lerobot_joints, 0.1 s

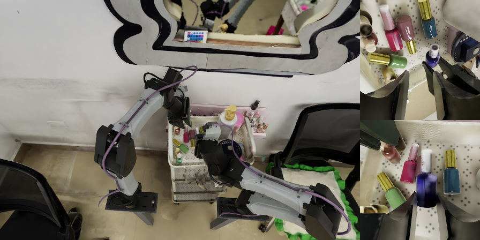R joints 58 55 27 -2 36 27, 229 -34 237, 87 28 -40, 25 -96 -13, 26. L joints -22 94 86 -63 25 -25, 278 25 290, 12 -51 -85, -6 -86 51, 33. Camera -158 41 1016, 53 1 -85, 6 -100 2
{"right_j1.pos": 57.7, "right_j2.pos": 55.1, "right_j3.pos": 26.8, "right_j4.pos": -1.6, "right_j5.pos": 36.0, "right_j6.pos": 26.6, "right_grip.pos": 30, "left_j1.pos": -22.1, "left_j2.pos": 94.3, "left_j3.pos": 86.5, "left_j4.pos": -62.6, "left_j5.pos": 25.2, "left_j6.pos": -25.1, "left_grip.pos": 38}

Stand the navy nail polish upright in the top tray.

{"right_j1.pos": 57.4, "right_j2.pos": 55.2, "right_j3.pos": 26.6, "right_j4.pos": -1.5, "right_j5.pos": 35.9, "right_j6.pos": 26.7, "right_grip.pos": 15, "left_j1.pos": -23.0, "left_j2.pos": 95.4, "left_j3.pos": 85.7, "left_j4.pos": -61.1, "left_j5.pos": 28.4, "left_j6.pos": -26.2, "left_grip.pos": 37}
